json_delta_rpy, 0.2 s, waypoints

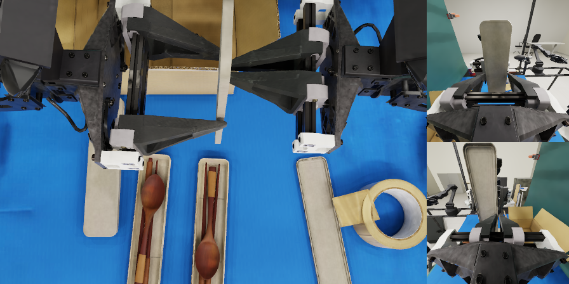R 15 -15 321, 4 100 -1, 100 -4 0, 2. L -12 6 344, -3 -100 -2, -100 3 -1, 60. Camera -135 12 681, 21 -2 -98, 1 -100 2

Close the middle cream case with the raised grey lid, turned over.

{"right": {"position": {"x": 0.1, "y": 0.0, "z": 0.0}, "grip": 0.00}, "left": {"position": {"x": 0.0, "y": -1.4, "z": 7.9}, "rotation": {"roll": -0.9, "pitch": -0.1, "yaw": 0.0}, "grip": 0.97}}
